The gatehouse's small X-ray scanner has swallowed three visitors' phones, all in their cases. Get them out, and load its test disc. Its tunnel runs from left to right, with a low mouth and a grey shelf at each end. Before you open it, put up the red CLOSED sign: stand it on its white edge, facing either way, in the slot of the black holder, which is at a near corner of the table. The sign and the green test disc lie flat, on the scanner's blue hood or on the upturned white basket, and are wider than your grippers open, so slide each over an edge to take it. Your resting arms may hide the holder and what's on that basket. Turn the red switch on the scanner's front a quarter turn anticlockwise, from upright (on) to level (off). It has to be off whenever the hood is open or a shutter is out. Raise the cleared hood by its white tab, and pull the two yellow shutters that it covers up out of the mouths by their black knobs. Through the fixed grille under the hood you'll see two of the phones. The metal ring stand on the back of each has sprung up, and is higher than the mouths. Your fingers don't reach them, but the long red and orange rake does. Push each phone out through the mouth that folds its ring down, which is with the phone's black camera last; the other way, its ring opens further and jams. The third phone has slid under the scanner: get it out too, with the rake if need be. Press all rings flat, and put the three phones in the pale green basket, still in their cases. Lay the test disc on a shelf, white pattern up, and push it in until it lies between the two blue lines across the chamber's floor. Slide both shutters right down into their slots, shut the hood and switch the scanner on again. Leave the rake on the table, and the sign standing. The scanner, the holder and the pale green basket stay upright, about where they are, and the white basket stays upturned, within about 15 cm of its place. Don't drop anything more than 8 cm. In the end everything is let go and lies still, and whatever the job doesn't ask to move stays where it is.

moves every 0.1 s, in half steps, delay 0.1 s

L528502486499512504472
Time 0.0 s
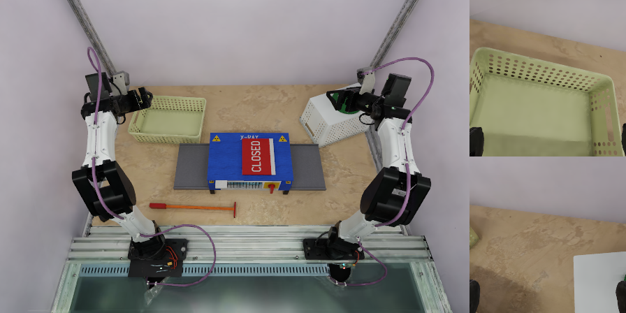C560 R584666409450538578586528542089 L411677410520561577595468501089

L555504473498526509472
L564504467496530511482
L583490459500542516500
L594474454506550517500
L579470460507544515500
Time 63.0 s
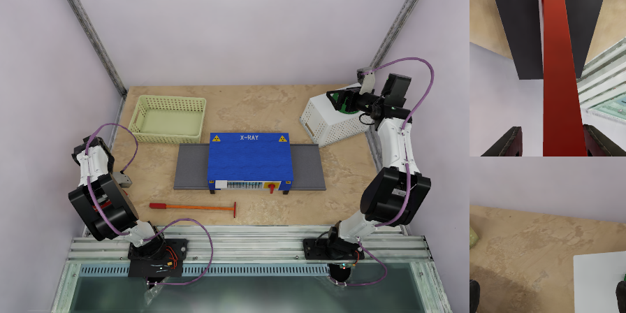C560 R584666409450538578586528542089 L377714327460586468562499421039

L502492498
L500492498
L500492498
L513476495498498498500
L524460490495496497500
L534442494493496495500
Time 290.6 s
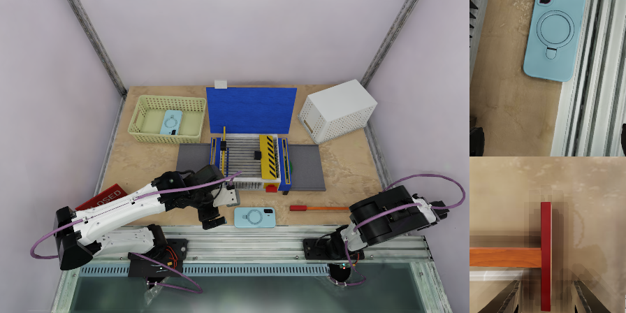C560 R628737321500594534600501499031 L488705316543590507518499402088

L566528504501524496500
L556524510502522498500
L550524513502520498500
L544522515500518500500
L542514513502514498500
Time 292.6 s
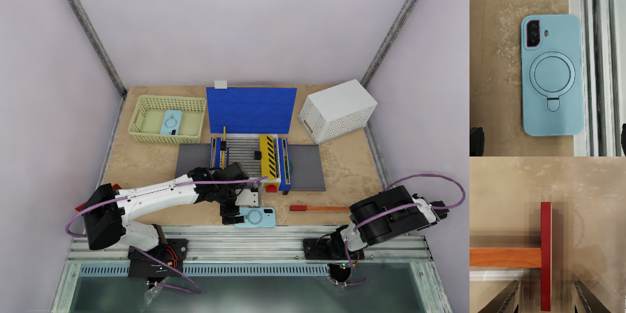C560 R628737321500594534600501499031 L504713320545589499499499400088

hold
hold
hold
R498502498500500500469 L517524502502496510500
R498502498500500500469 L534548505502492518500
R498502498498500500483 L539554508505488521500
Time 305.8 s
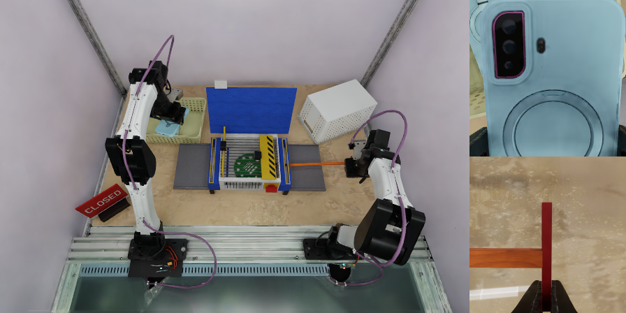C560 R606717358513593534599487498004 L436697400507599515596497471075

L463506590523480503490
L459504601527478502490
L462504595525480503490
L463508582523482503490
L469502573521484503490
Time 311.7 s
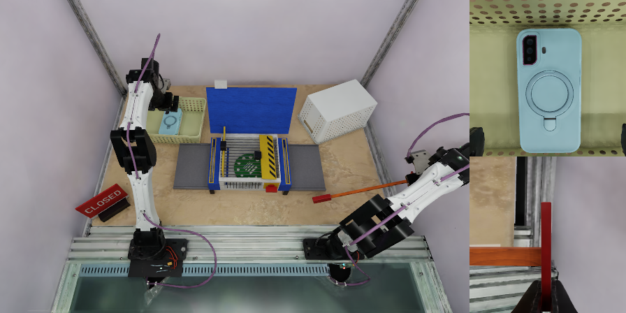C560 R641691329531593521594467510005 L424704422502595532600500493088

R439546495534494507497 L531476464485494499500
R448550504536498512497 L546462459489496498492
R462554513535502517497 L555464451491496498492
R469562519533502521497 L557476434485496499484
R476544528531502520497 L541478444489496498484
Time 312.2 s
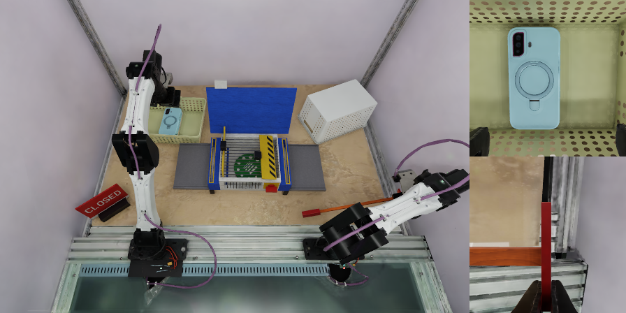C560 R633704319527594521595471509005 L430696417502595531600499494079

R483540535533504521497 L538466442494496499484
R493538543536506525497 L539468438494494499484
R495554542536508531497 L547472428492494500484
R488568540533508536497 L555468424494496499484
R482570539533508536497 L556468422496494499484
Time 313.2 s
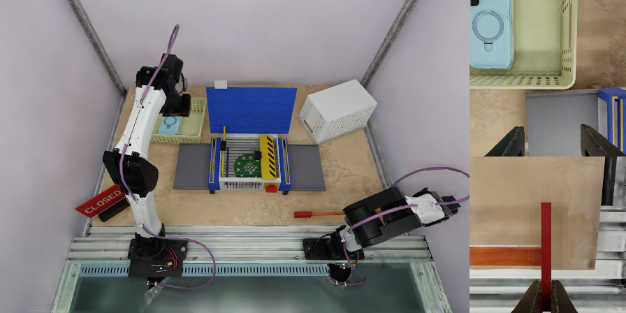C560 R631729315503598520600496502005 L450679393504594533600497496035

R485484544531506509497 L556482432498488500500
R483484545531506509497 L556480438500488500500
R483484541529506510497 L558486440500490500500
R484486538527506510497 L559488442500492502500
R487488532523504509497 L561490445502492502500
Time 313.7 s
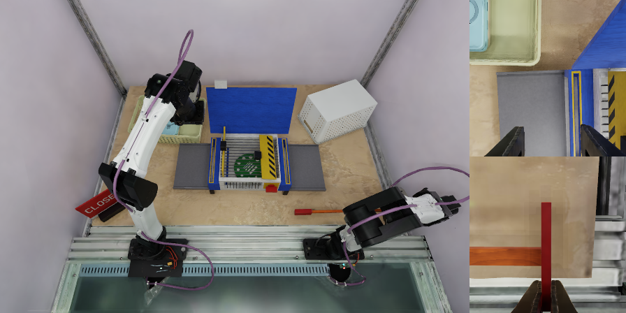C560 R631729317503597525600496501004 L463673381506593537600495497035

R487490525518502508497 L541498462500492502500
R490492521513502505497 L538506459501490504500
R493494514511500504497 L541512456501488504500
R496496509507500503497 L552512449503490505500
R497500505 L545508461505492503500
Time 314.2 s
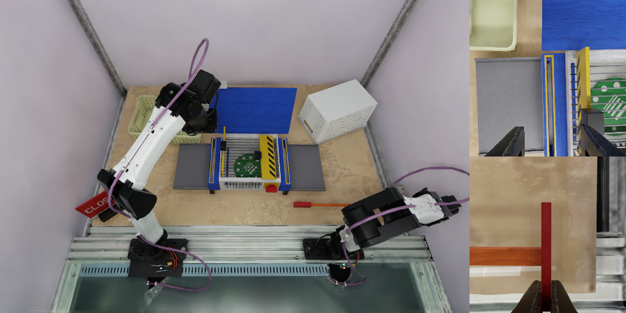C560 R630727321501594533600499498004 L474670372507591540600494497035

L530520477503490505500
L520530489500490508500
L523536493500494508500
L527534492500496508500
L523534495500496508500
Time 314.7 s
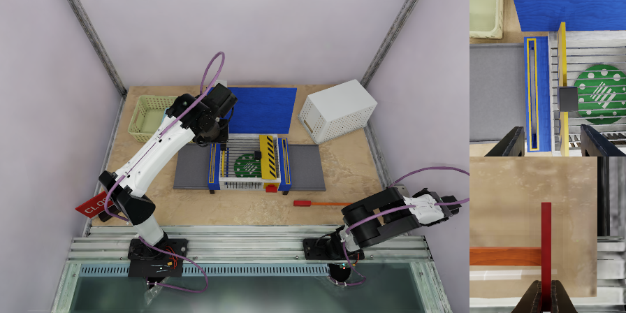C560 R630727322501594534600499498004 L481672365505591541600495498035

L518526498499496506500
L516524500499496506500
L515526501500496508500
L516528498500498508500
L516532498498498509500
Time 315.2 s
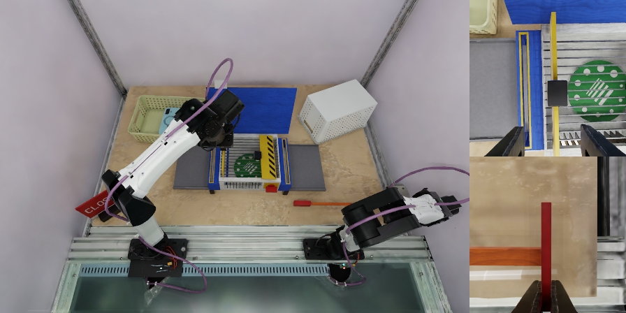C560 R630727322501594534600499498004 L484675363504591541600496498035

L513528501498498509500
L507522505500498508500
L506520507500498508500
L504520507498498509500
L504520507497498507500
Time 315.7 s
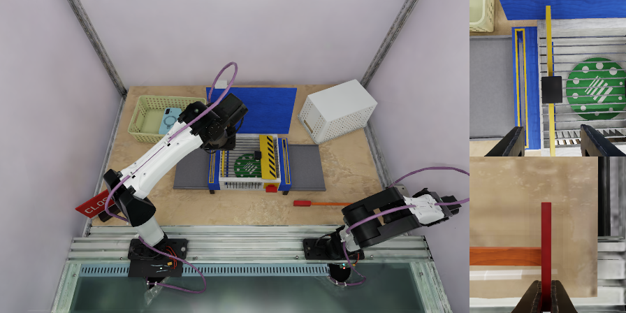C560 R630727321501594534600500498004 L485676362504591541600497497035

L504520507497498507500
L505520505497498507500
L505518505497498507500
L503512503
hold
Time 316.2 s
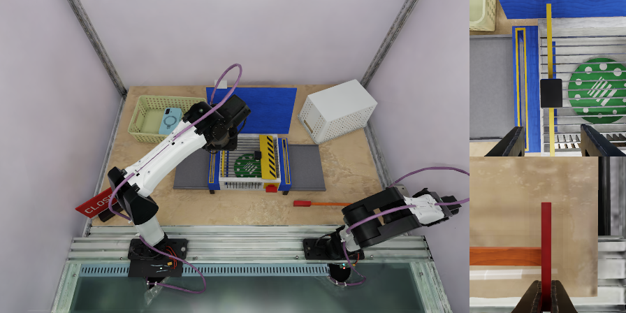C560 R630727321501594534600500498004 L486678363501591540600500498035

L498496498
L498494498
L498496498
L498496498
L498496498
L498496498
L498496498
L498496498
L498496498
R509526502501500496497 L499516521503498497500
R515552505502500491497 L499536543505498495500
R515548505503500493497 L499534543505498495500
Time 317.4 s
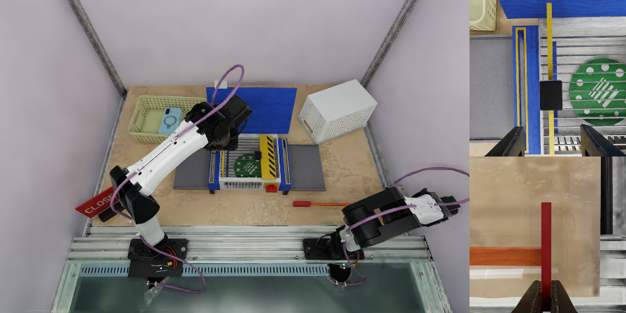C560 R629729321500594534600501498004 L486680364500591540600500499035

R515540503503500493497 L503532532505500495500
R513528503503500493497 L513524520505504495500
R509520502 L514534509503504495500
R505512503 L512536508501504496500
R509502504 L509536504502504498500
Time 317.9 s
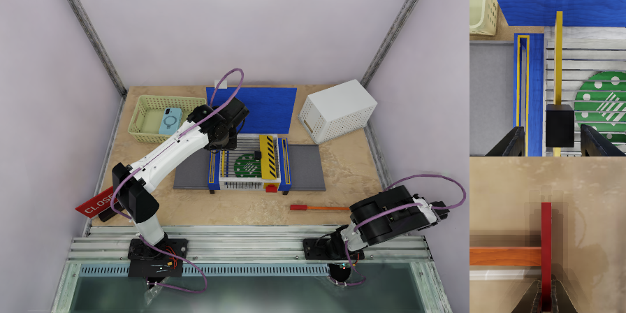C560 R628737321499594533600501498004 L485687368499591541600501502035

R509502502 L509532502
R509502502502500498518 L508522500502504498500
R509502502502500498518 L509512502501504496500
R509502502502500498515 L509502502503504495500
R509502502 L509502502503504495500
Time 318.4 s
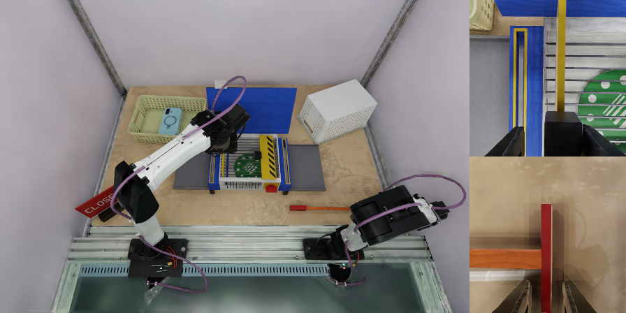C560 R628737321499594534600502498020 L485692368498592540600501502035

R508502500 L506502501501504496492
R508502500 L506502499502504498492
R508502500 L506502499502504498484
R508502500 L506502499502504498484
R508502500 L505500497502504498485
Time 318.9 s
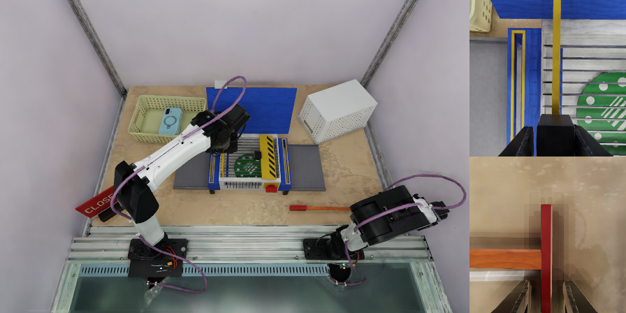C560 R628737321499594534600502498020 L485692369499591541600501502022

R508502500 L503500497500504498487
R508502500 L503500497500504498492
R508502500 L503500497500502498492
R502484500498500500500 L503500497500502498492
R495468497497500503500
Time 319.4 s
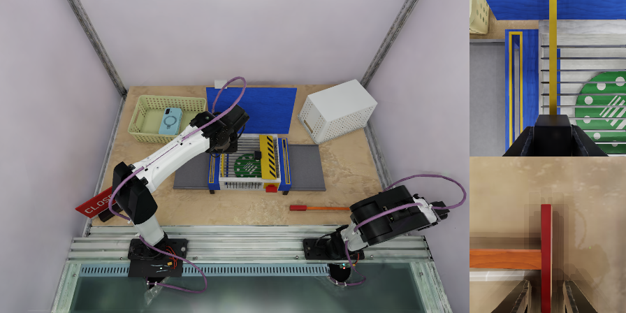C560 R628737321499594534600502498020 L486692369500591541600500500020

R493444495
R495420495
R508398500501500496500 L500488500
R511392502501500494500 L500476500
R506406501501500496500 L498468500
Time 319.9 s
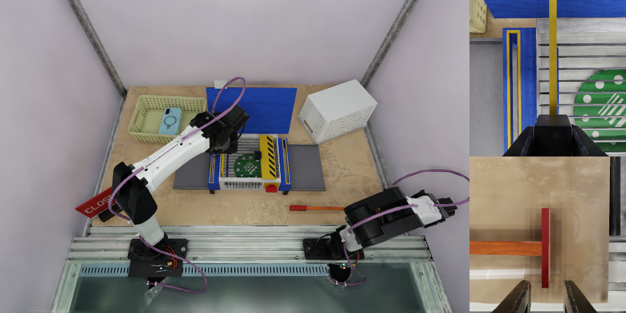C560 R629728321500594534600501498020 L486692368501591541600499500020

R498436498 L498468500
R491460496 L498478502
R491474496 L478490495493500504490
R498476498 L465494491489502505490
R502474500 L457492491484504504490
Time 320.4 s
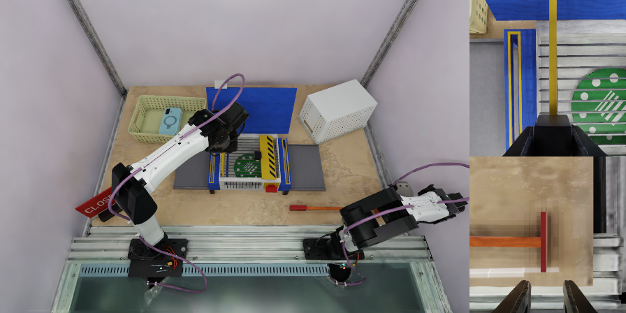C560 R629722321500594534600501498020 L486690367502592540600499499020

R504474499 L460490495488502503490
R504476499 L462486496492502502490
R502484500 L468486495494500501490
R500494498 L469486497
L469488497
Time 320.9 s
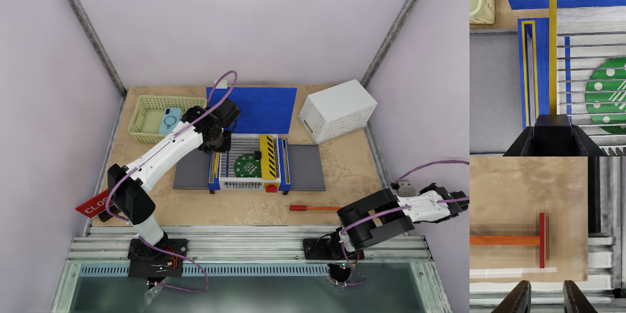C560 R630719321501594534600499498021 L481690367502594534600499497020

L467492499494498501490
L467494499494498501490
L469496497492498502490
L474498496495498503490
L480498494
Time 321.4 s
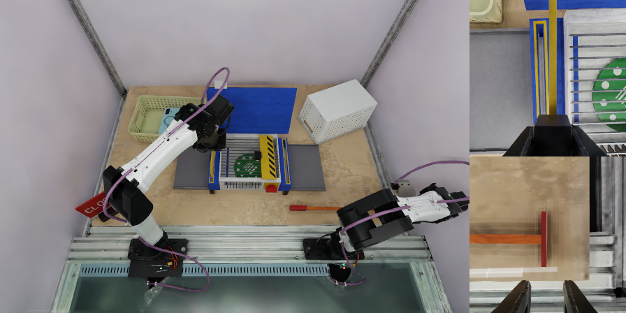C560 R629718321501594534600500498021 L477688367502595533600498497020

L485498495
L487498497
L487498497
L487498497
L492496500
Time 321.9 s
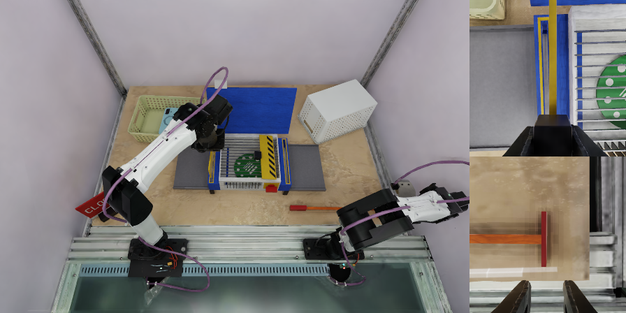C560 R629718321501594534600500498021 L476689366501595531600499497020

L496496501
L500496502
L501496504
L501494504
L501494504
L503494503
L503494503
L501496504
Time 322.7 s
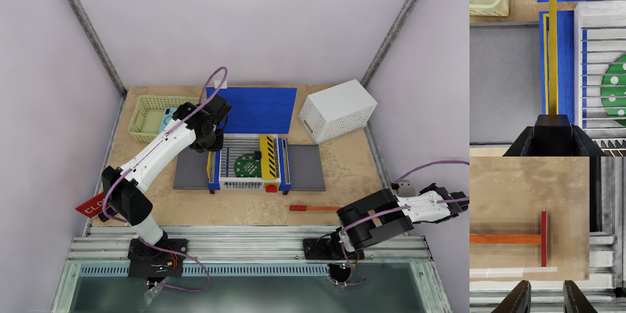C560 R629718321501594534600500498021 L475688366501595530600500498020

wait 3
L502512502
L502522502
L502528502502498500490
L502534502
L502526502
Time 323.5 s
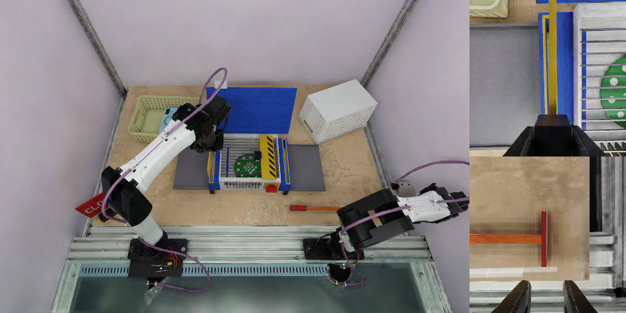C560 R629719321501594534600500498021 L475690366501595531600500498020

L503524503
L500524502
L500528498
L497530497
L500524498
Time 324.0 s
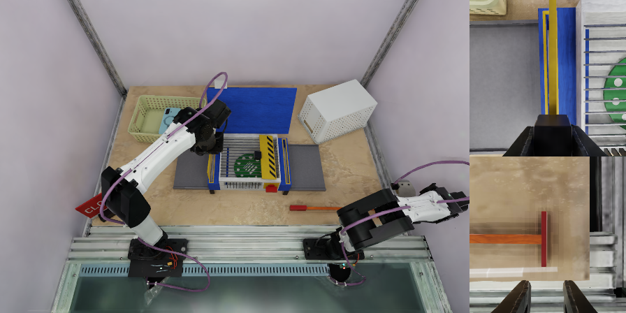C560 R629719321501594534600500498021 L475693366501595531600500498020

L500518500
L500514502
L500512502
L500514500
L500512500
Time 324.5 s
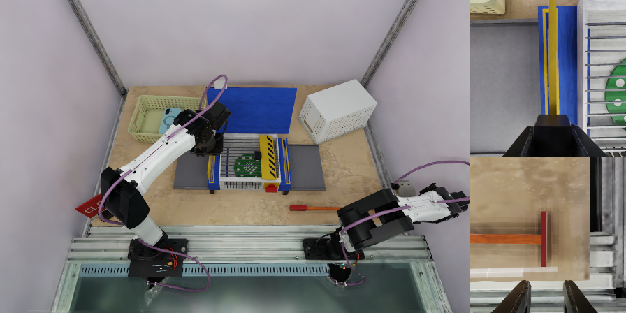C560 R629719321501594534600500498021 L475694366501595532600499498020

L500506500
hold
hold
hold
hold
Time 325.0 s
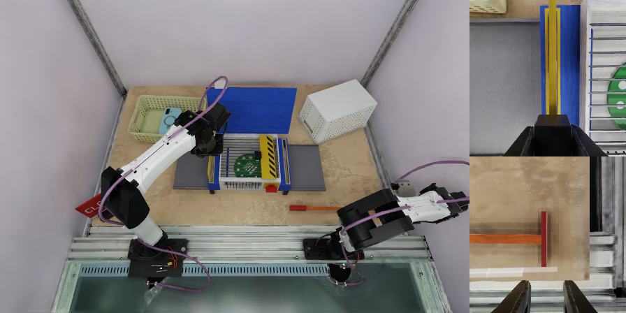C560 R629719321501594534600500498021 L474695366501595532600499499020

hold
L504512501
L509520504
L507528503
L504530501498502500490
L504524507
L504514516
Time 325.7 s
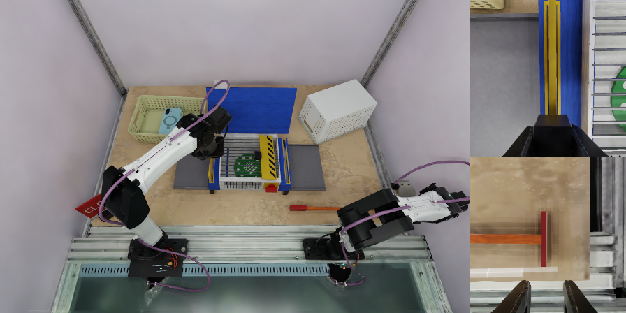C560 R629719321501594534600500498021 L475699366500595531600500499020

L505506523
L502506528498500500490
L507506529500500500490
L509504531502500500490
L507504523504500499490
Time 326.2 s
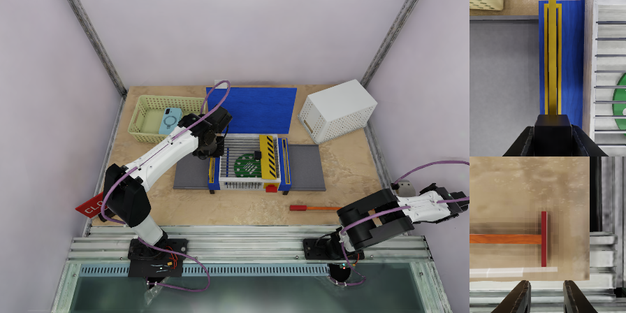C560 R629719321501594534600500498021 L475700367500595531600500500020

L506506517506502499490
L507510513510500498490
L506516509514500499490
L503514503512500497490
L502506500512502499490
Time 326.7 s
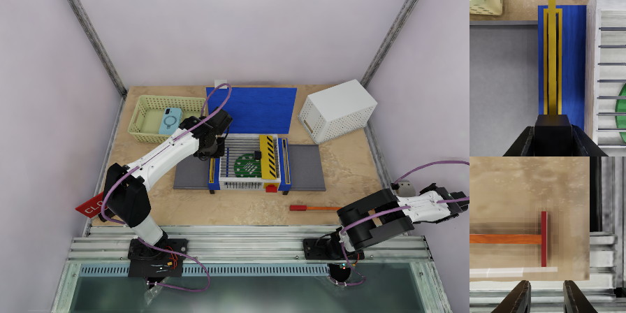C560 R629719321501594534600500498021 L475703368499594534600501500020

L502504498508500498490
L501508494508500500490
L501510494
L501508496
L501504496
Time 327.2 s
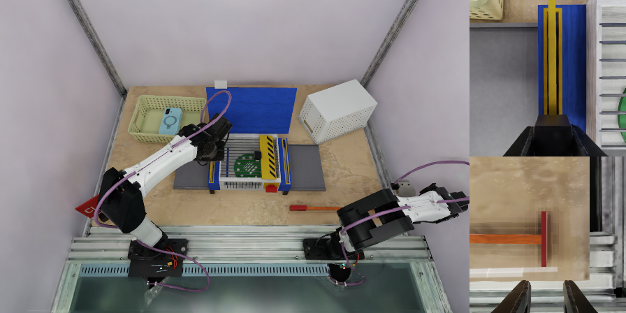C560 R629719321501594534600500498021 L475704368500592540600500500020

L501504496
L501504496
L501504496
L501504496
L502502498
L500502498
L500502498
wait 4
L502514500
L504524501502502498490
L505530503
L504530501
L504522499
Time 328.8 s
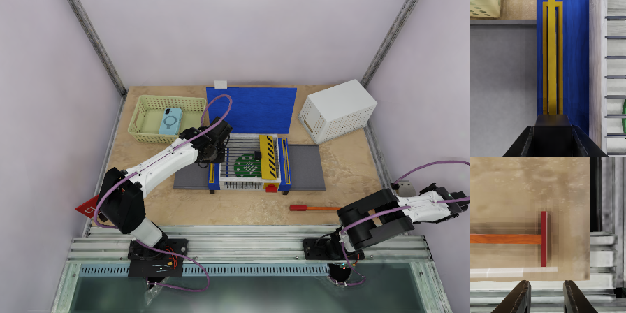C560 R629719321501594534600500498021 L475707367500591541600500500020

L502520498
L502520498500500500490
L501518496
L499516494
L501514494
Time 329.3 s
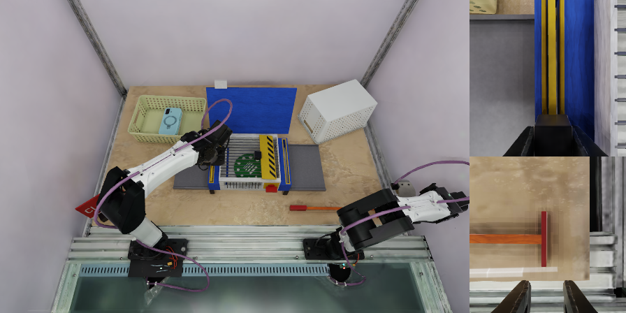C560 R629719321501594534600500498021 L475711367500591541600500500020

L499510496
L499508494
L499508494
L499508494
L499508494
L499508496
L499508496
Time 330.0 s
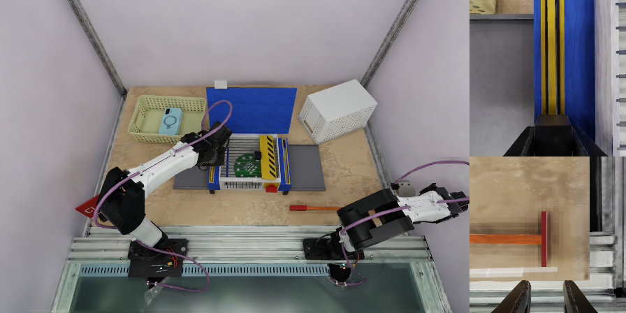C560 R629719321501594534600500498021 L475711367501591542600499500020

L499508494
L499508496
L499508496
L499508496
L499508496
R477482509496494501500 L499504496
R455464518495488503500 L499500496
R442448523493484504500 L499498496
R427446531492476500525 L499498496496500501514
